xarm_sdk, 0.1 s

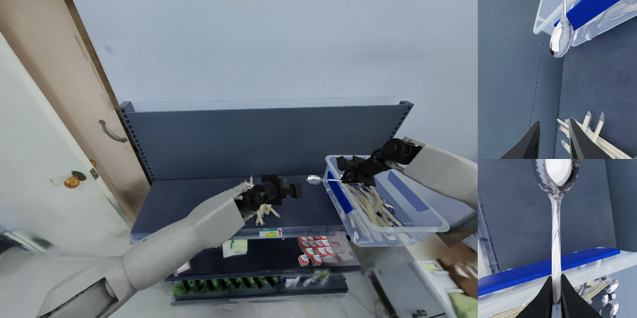R 637 -342 198, 32 29 -90, 95 -15 29, 7. L 608 -104 208, 62 -69 -38, -63 -14 -77, 25. Base. Camera 154 62 707, 77 0 -64, 0 -100 0
right.set_servo_cartesian([637.0, -342.5, 198.2, 162.4, -18.7, 87.0])
right.set_gripper_position(66)
left.set_servo_cartesian([608.1, -104.4, 208.2, -116.4, -31.1, -123.4])
left.set_gripper_position(239)
base.move(0.0, 0.0, 0.0)

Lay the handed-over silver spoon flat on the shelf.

right.set_servo_cartesian([651.6, -315.7, 196.8, 160.8, -14.5, 94.9])
right.set_gripper_position(0)
left.set_servo_cartesian([617.6, -154.6, 206.1, -112.8, -29.1, -127.2])
left.set_gripper_position(234)
